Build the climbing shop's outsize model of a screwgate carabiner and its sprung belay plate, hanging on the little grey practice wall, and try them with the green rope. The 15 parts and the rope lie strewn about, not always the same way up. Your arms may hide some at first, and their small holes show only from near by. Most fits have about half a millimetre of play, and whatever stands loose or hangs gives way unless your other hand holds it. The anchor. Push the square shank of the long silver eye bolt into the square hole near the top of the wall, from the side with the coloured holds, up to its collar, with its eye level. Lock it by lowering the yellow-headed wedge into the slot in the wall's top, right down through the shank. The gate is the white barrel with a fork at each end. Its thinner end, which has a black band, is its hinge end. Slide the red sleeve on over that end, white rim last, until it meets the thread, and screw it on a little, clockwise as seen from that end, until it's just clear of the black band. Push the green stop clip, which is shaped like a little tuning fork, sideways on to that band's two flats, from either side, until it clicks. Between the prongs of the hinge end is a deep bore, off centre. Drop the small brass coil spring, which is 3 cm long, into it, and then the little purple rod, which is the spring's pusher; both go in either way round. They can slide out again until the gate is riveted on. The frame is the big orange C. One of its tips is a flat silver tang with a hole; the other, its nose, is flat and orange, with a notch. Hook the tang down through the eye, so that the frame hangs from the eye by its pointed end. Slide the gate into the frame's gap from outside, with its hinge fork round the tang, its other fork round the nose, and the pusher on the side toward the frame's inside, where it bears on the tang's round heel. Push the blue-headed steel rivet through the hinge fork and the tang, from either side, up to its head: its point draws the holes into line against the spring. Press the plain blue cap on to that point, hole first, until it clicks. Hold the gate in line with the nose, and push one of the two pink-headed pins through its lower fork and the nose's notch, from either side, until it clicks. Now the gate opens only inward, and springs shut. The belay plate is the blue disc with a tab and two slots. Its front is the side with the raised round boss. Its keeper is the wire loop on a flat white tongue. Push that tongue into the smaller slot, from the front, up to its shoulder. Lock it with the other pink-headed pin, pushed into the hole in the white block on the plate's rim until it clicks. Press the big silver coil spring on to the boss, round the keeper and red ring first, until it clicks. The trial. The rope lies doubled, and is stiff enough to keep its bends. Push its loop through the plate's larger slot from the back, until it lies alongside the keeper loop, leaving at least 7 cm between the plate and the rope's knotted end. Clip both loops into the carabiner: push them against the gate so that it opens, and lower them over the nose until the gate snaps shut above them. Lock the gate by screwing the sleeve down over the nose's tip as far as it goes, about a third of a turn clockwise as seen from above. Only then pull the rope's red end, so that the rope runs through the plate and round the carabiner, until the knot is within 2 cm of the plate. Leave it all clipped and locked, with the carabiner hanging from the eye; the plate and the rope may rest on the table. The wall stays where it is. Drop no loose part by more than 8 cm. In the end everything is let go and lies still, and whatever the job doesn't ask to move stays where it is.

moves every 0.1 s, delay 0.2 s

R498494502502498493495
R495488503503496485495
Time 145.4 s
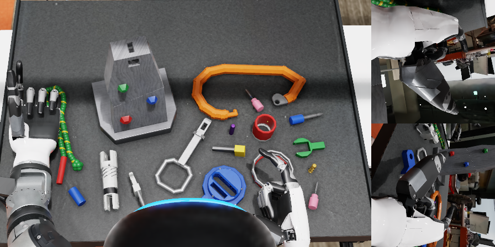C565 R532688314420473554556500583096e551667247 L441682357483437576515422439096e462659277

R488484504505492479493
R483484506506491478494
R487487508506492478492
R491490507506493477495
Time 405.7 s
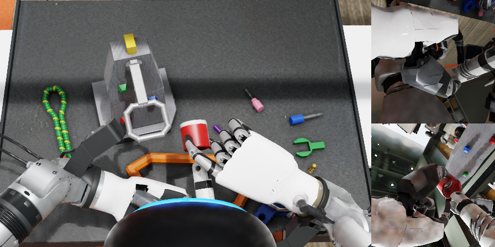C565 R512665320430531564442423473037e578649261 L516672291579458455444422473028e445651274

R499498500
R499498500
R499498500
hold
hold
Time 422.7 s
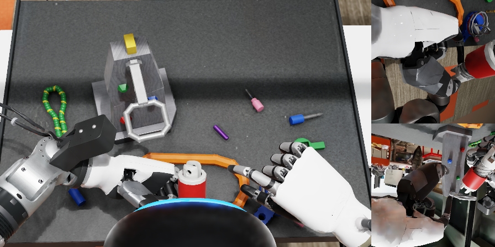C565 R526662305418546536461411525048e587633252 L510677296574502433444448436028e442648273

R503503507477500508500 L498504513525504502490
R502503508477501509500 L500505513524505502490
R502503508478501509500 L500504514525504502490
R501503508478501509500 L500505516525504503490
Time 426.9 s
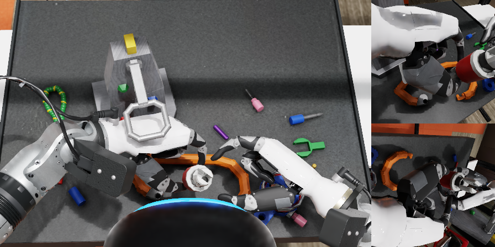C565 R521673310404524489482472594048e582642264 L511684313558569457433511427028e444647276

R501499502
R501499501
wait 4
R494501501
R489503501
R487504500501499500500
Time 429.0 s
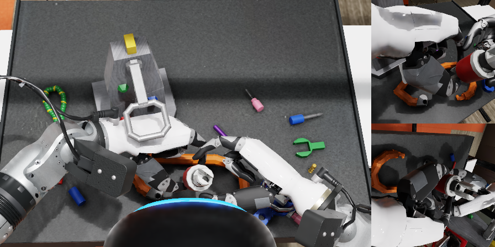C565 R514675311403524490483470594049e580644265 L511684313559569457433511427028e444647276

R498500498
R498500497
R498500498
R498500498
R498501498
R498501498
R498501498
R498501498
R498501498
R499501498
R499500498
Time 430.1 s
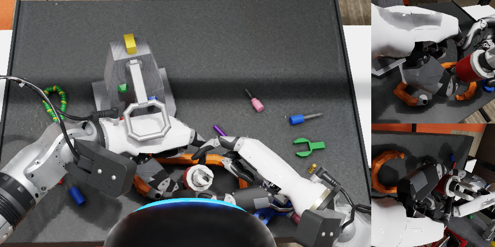C565 R514675310403524489482470594049e580645265 L511684313559569457433511427028e444647276

R499500498
R499500498
R499501498
R499501498
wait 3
R499501498
R499502497
R499502498
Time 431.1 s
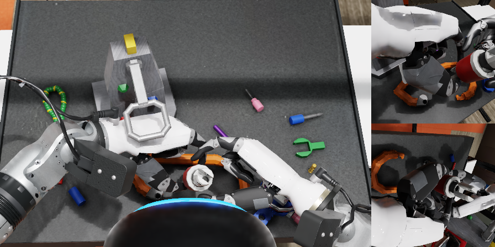C565 R514675310404524489482470594049e580645265 L511684313559569457433511427028e444647276

R499501498
hold
hold
hold
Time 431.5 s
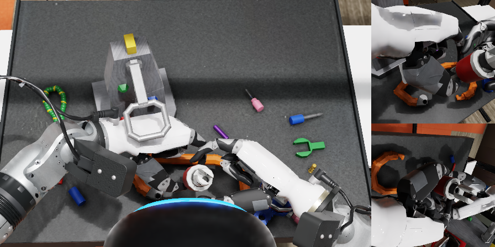C565 R514676310404524489481470594049e580645264 L511684313559569457433511427028e444647276

R500500499500500501460
R500500500500500501460
R500501499500500500470
R500501499499500500470
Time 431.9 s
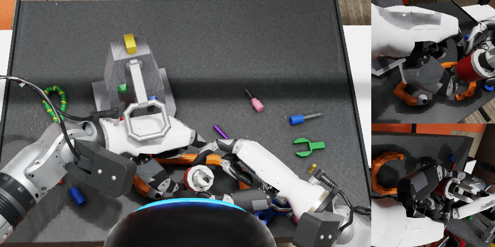C565 R514675310403523489482470594037e580645264 L511684313558569457433511427028e444647276

R500501499499500500470
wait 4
R500501500499506501490 L499500500500497499490
R500501500498512503490 L499500500501493498490
R500501501498516504490 L500499500502491497490
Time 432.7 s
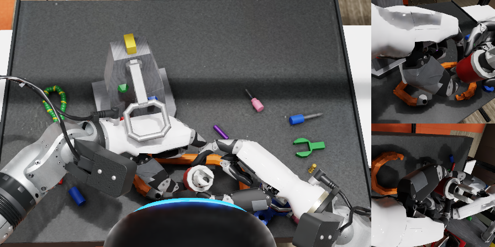C565 R514676310403522491484471594037e580645263 L511685313559568457433511426028e444648276

R501501503499517504490 L500499501502490498490
R501501503499517504490 L500498502502491498490
R501501503499518504490 L500498501502491497490
R500502503498518503490 L499499500503491497490
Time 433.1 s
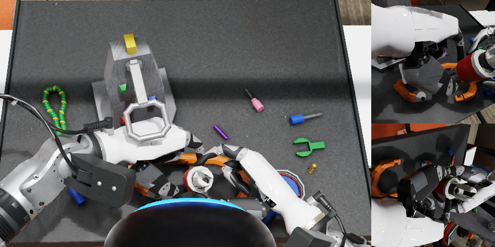C565 R514676310402516509505474596037e580647258 L511685313566567465443514419028e442649272

R500502502498518503490 L499500500503490498490
R501502502498518503490 L499499500503491498490
R502501502499518503490 L500499500502491498490
R501501502500512501490 L500500499502494499490
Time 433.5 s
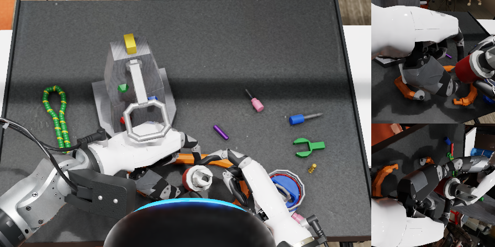C565 R513676310405511529526479594037e579650253 L511684313572565474453518413028e440649268

R502501501501506500490
R501501500
L500501498
L500501497
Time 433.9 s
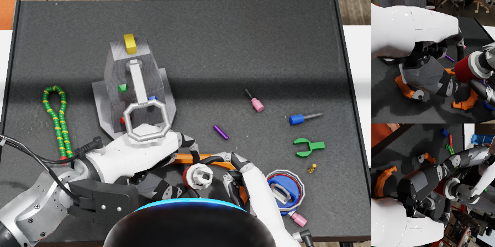C565 R513676311408509538536480591037e578652251 L511684314574564480459520411028e439650265

L500501497
L500501497
L500501498
L500501498
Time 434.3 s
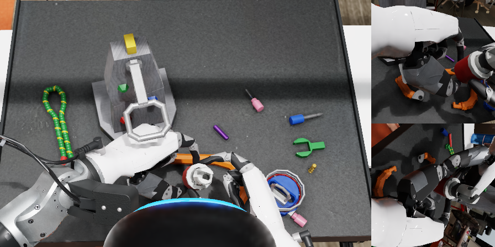C565 R513676311408509538536480591037e577652250 L511684313574564480459520411028e439650265

L500501498
L500501498
L500501498
L500501498
L500501498
L500501498
L500501498
L500501498
hold
L500501499499501500517
L500501499499501500517
L500501499499501500514
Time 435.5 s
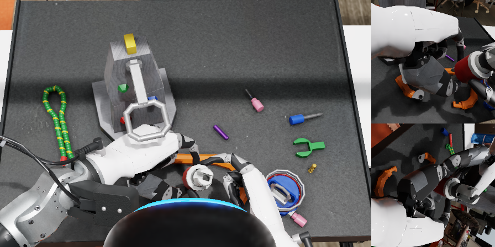C565 R513677310408509539536479591037e577652250 L511684313574565480459520411028e439650265

R499498500 L500500500500500500505
R499497500
R499497500
R499497500
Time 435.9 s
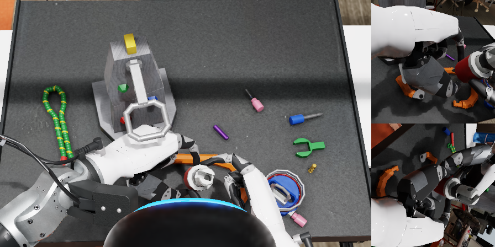C565 R514677310409511539536479591037e577652250 L511684313573565480458519411033e439650265

R499497500
R499497500
R499497500
R499497500
R498497500
R498498500
R498498500
R498498500
R498498500
R498498500
R498498500
R498498500
R499498500
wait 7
L501501500497501494500
L501501500494502489500
L500501500492503485500
L499501501492503485500
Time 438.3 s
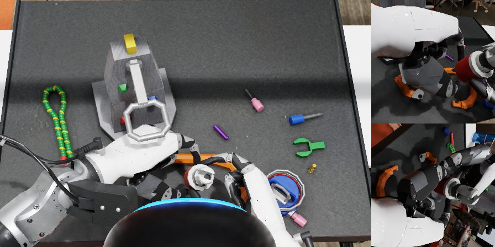C565 R514677310408510539536479591037e577652250 L511685313576560477458519411033e440651266

L499501501492503484500
L499500501493503484500
L498500502493502484500
L498500502493502485500
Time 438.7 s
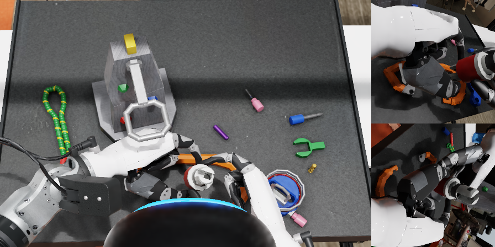C565 R514677310408510539536479591037e577652250 L512685313585542468458518411033e444654267

L498501502492502485500
L497501503492501485500
L496500503495500490500
L495500503498499495500
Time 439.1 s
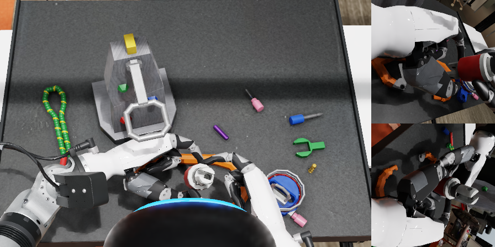C565 R514677311408510539536479591037e577652250 L513685312589523461457518411033e450658270

L496500502
L498500502
L498500502
L499500502
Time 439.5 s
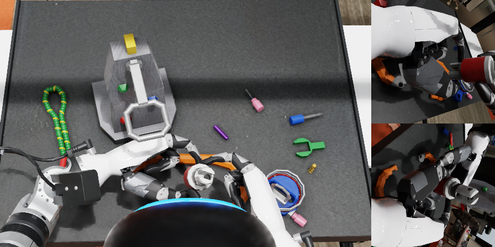C565 R514677310408510539536479591037e577652250 L512685313590518461458518411033e454659272

L499500502
L499500502
L499500502
L499500502
L499500502
L499500502
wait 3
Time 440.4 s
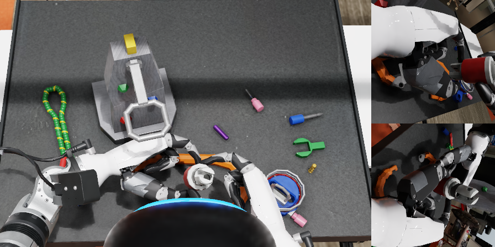C565 R514677311408510539536479591037e577652250 L512685313591518462459518411033e454659272

hold
hold
hold
hold
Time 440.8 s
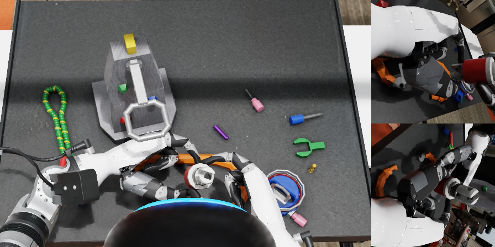C565 R514677311409510539537479591037e577652250 L512685313591518462459518411034e454659272

L500499501501500501496
L499499502502500501500
L500499501502500501483
L501500500501500501484
L500501499500500501493
L500501499500500500495
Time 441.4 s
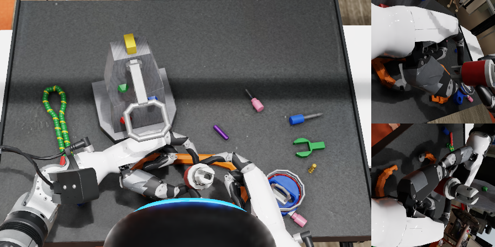C565 R514677311408510539536479591037e577652250 L512685314591519463459519411028e454658272

L500501499500500500495
L500501499500500500495
L500501499500501500477
hold
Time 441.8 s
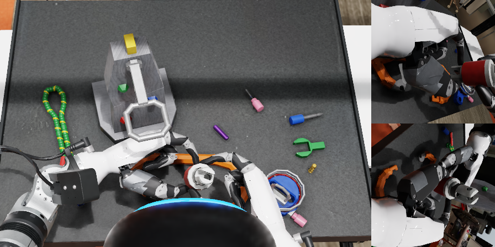C565 R514677311408510539536479591037e577652250 L512685314591519463459519411028e454658272

hold
hold
hold
hold
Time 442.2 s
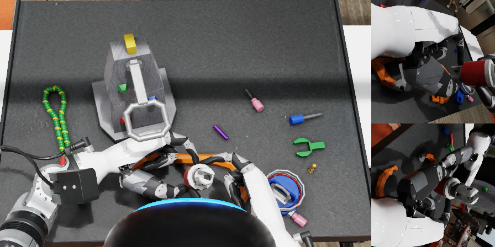C565 R514677311408510539536479591037e577652250 L511685314591519462459519411028e454658272

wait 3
R500500500500500500524
R500500500500500500524
R500500500500500500518
R500501500500500500505
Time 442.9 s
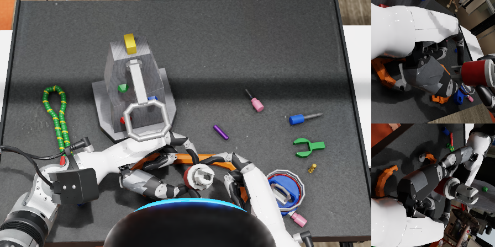C565 R514677311408510539536479591046e577652250 L512685314590519462458519411028e454658272

R500500500
hold
hold
hold
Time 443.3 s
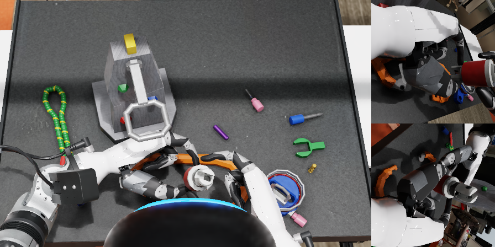C565 R514677311408510539537479591048e578651250 L512685314590519462459519411027e454658272

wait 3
R509500495
R519498491
R527497490500499497500
R528496493500499495500
R526498499500497488496
R524498504500496484500
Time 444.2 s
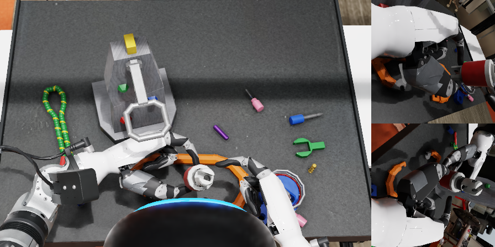C565 R522677308409514538535478591048e582646249 L512685314590519462459519411027e454658272

R523500507500495480500
R523502508499495479500
R522503509500495478500
R522504510500495478500
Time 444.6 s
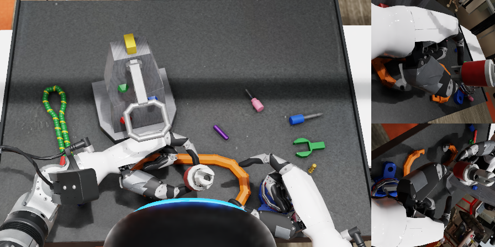C565 R530677309412534532523471593048e586636250 L512685314590519462459519411027e454658272

R521505510500495478493
R522505510500496477493
R522506510500496477494
R522506510501495477500
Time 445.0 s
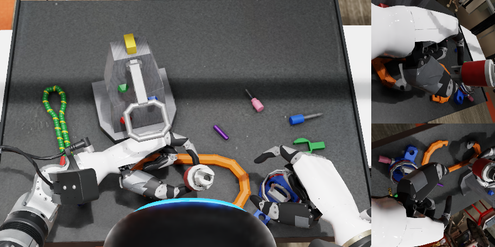C565 R537679311422557526508468594043e588627252 L512685314590519462459519411027e454658272

R521507511501495477500
R521507510501495476500
R521508511501495476493
R522508511501494475493
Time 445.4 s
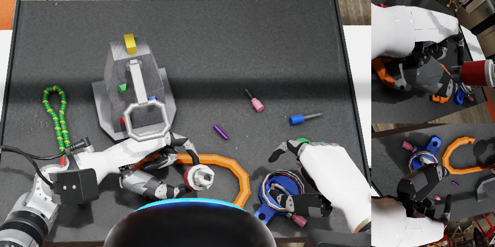C565 R543681313438575521493468594040e589622254 L512685314590519462459519411027e454658272

R522508511501494475494
R523508511502495475500
R522508512502495475500
R522508513502495475500
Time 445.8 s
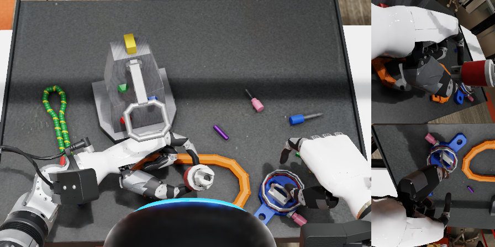C565 R548685315458589517478472593029e588620255 L512685314590519462459519411027e454658272

R520509512502495475500
R520511511501495475500
R520511511501495475500 L501499499494494498490
R521510511502495475500 L501499497488489496490
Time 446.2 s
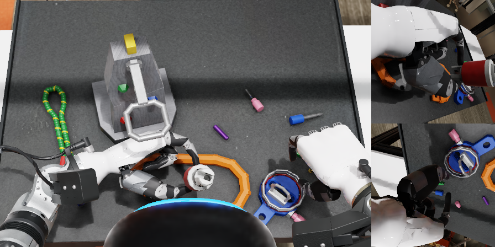C565 R553689318483597515464480591029e588622257 L512685314590519462459519411027e453659271

R520510511502495476500 L503497496486488494490
R518509510502496479500 L505494499488489493490
R516507510502497482500 L504494501490490494490
R516506509502498485500 L501496500492492496490
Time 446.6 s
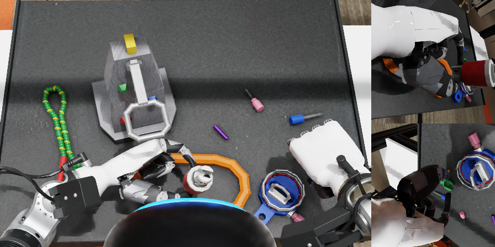C565 R557694320506599515453490588029e587626260 L512686312596510473472507404027e449660265

R513504509502498487500 L501496500493494497490
R511504509502499488500 L501496499493494497490
R511504509502499488500 L501496499493494496490
R511503509502499488500 L501497498494494496490
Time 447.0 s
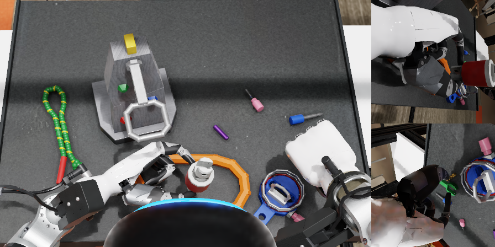C565 R559697321519597515449497586029e586629262 L512686312598504481481498402027e448660261

R510500508502499491500 L501497499496497497490
R508498507503500495500 L501497500
R507496507503501497500 L500498500
R506496507503501498500 L500498499
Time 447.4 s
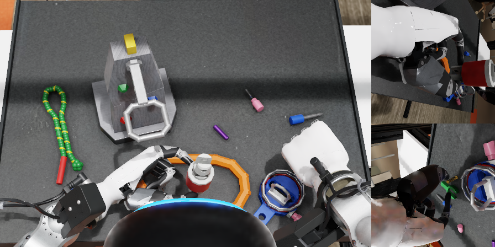C565 R560699321527595515447502585029e586631263 L512685312599500486486493401027e447660258

R506496506 L500498499
R506496506 L500498499
R506496506 L500498499
R506496506 L500498499
R506496506 L500498499
R505496506 L500498499
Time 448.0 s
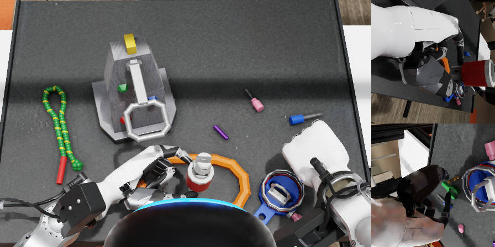C565 R561699322528595516447501585028e586631263 L512686312599500486486493401027e447660258

R503497505 L500498499
R501498503 L500498499
R501498503 L500498499
R500498502 L500498499
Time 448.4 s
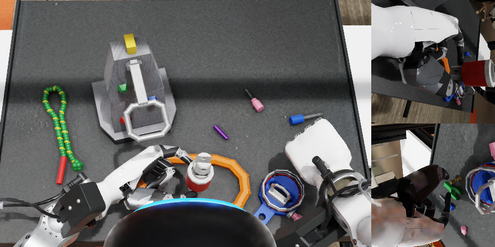C565 R562698323529594517448501585028e586632263 L512685312599500486486493401027e447660258

R500498502 L500498500
R500498502 L500498500
R500498502
R500498502
R500498502
R500499502
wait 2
R502506503
R504510505
R504511505500501500500
R504512503
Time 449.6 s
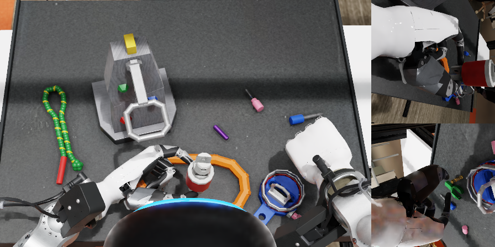C565 R562699324529594518448500585028e585632264 L512685312599500485485493401027e447660258

R503511502
R503509501
R502508500
R501509500
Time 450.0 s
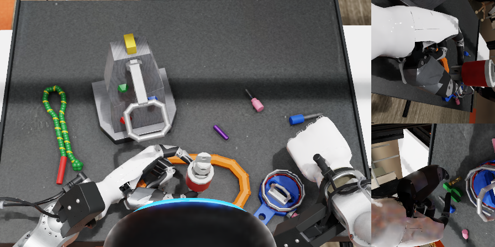C565 R564702325529594518449500586028e584635264 L512685312599500485485493401027e447660258

R501507499
R502508499
R502508499
R501507499
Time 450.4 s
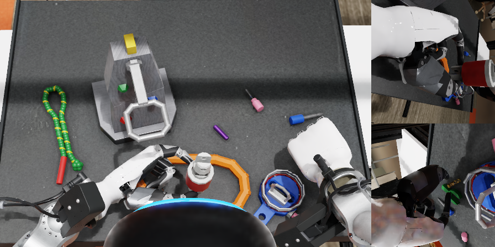C565 R564704326529594518449499586028e584636265 L512685312599500485485493401027e447660258

R500505498
R499504497
R499503498
R499503498
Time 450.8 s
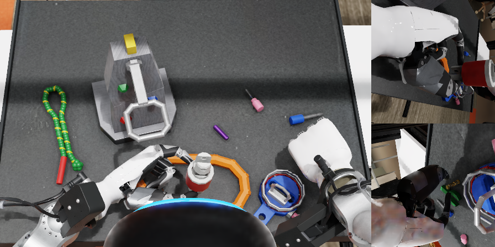C565 R565705326529594518449499586028e584637265 L512685312599500485485493401027e447660258

R499503498
R499502498
R499502498
R499502498
R500502498
R500503498
R500504497500500500500
R500504497
R500503497
R500502497
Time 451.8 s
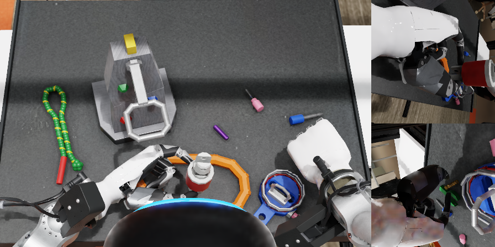C565 R564706326529594518448499586028e583637265 L512685312599500485485493401027e447660259

R501502497
R500502497
R500502497
R500502497
R500502497
R500502497500500500475
R500502497500500500475
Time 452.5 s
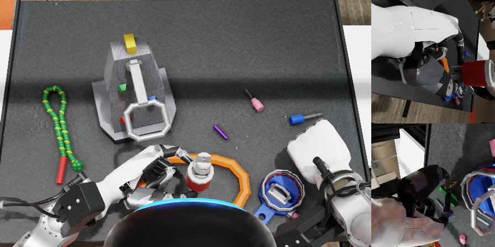C565 R565706326529594518449499586028e583637265 L512685312599500485485493401027e447660259

hold
hold
hold
hold
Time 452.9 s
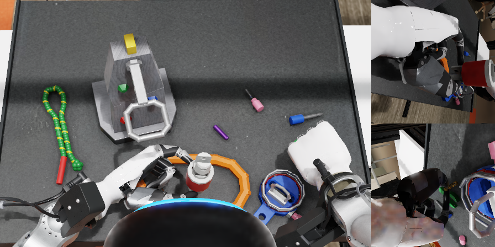C565 R565706326529594519449499586005e584636264 L512685312599500485485493401027e447660259

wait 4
R500489500
R500478500
R500469501
R497465504
R497476504
R497487504
